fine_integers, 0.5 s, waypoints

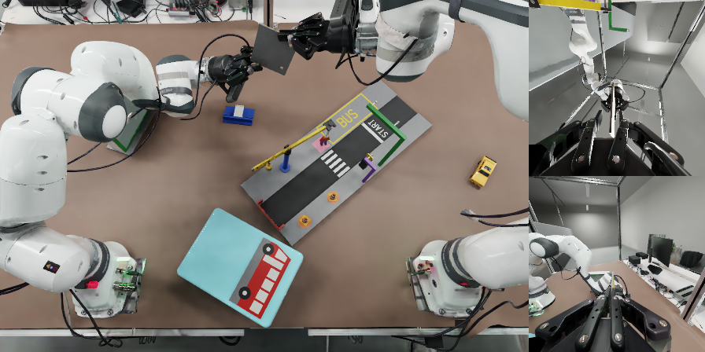R 494 -24 450, 29 90 -31, 95 -32 -3, 4. L 511 38 341, -28 -79 54, 94 -34 -1, 34. Camera -80 21 1045, 34 1 -94, 0 -100 -1
49406,-2402,44953,-17113,-12081,-12164,403,51137,3759,34144,9445,6720,-17327,3402

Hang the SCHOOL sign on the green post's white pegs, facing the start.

49262,-2261,44953,-17083,-12096,-12173,8,52039,6115,32568,9461,6728,-17314,3435
